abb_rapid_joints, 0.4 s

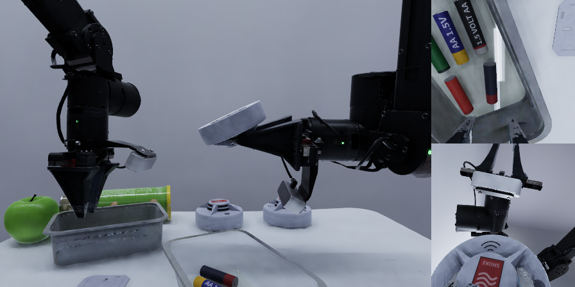R joints 13 125 43 89 -72 177, 344 -58 176, 9 100 3, -99 10 -13, 42. L joints -20 120 84 -55 -2 71, 359 180 75, -4 2 -100, -100 1 4, 24. Camera -46 -30 183, 100 3 -4, 3 -100 -2
T_ROB_R: MoveAbsJ [13.4,124.7,43.1,88.6,-72.1,176.6], vmax, fine, tool0;
T_ROB_R: g_MoveTo 41.7;
T_ROB_L: MoveAbsJ [-19.9,119.7,84.1,-54.9,-1.8,70.8], vmax, fine, tool0;
T_ROB_L: g_MoveTo 24.2;

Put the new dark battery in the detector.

T_ROB_R: g_MoveTo 0.0;
T_ROB_L: MoveAbsJ [-19.9,119.0,83.9,-54.4,-1.7,70.2], vmax, fine, tool0;
T_ROB_L: g_MoveTo 24.4;
